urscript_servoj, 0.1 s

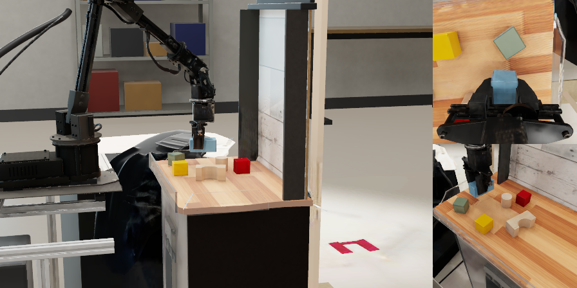R joints 25 15 25 3 52 30, 277 122 55, -1 0 -100, 15 99 -1, 28. Camera -47 -1340 357, 24 95 -20, 97 -24 -1
servoj([0.4345, 0.2541, 0.4328, 0.0497, 0.9114, 0.5291])
rq_move(127)

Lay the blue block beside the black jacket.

servoj([0.4690, 0.3134, 0.4064, 0.0531, 0.8774, 0.5056])
rq_move(255)
